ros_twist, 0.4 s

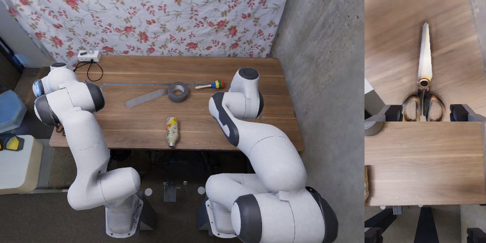R 338 -255 320, 3 0 -100, -3 -100 -1, 78. L 505 618 92, -31 14 -94, -41 -91 0, 44. Camera -185 -22 1163, 50 -1 -87, 0 -100 1

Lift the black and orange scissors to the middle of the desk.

right_twist: {linear: {x: 0.000, y: 0.000, z: 0.000}, angular: {x: 0.00, y: 0.00, z: 0.00}}
right_gripper: {position: 0.078}
left_twist: {linear: {x: 0.001, y: 0.017, z: -0.020}, angular: {x: 0.01, y: 0.02, z: -0.03}}
left_gripper: {position: 0.044}
